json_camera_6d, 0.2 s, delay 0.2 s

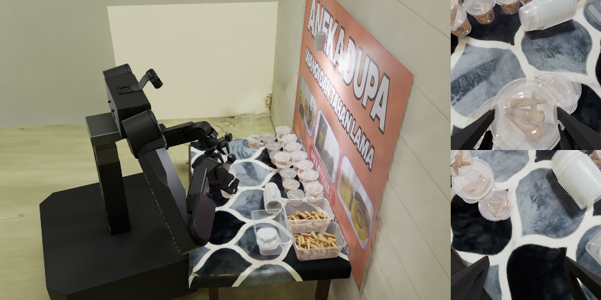R 3 148 1775, 31 49 81, 79 35 -51, 86. L 2 46 1951, 59 78 23, -39 51 -76, 63. Camera 1264, 0 -83 -56
{"right": {"position": [0.003, 0.148, 1.775], "rotation": [0.534, -0.798, 0.280, 0.787, 0.348, -0.509], "gripper": 0.086}, "left": {"position": [0.002, 0.046, 1.951], "rotation": [0.712, -0.359, -0.604, -0.389, 0.514, -0.764], "gripper": 0.063}}

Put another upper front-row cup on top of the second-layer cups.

{"right": {"position": [0.004, 0.148, 1.775], "rotation": [0.534, -0.798, 0.281, 0.787, 0.348, -0.509], "gripper": 0.088}, "left": {"position": [0.003, 0.045, 1.950], "rotation": [0.711, -0.362, -0.602, -0.387, 0.513, -0.766], "gripper": 0.088}}
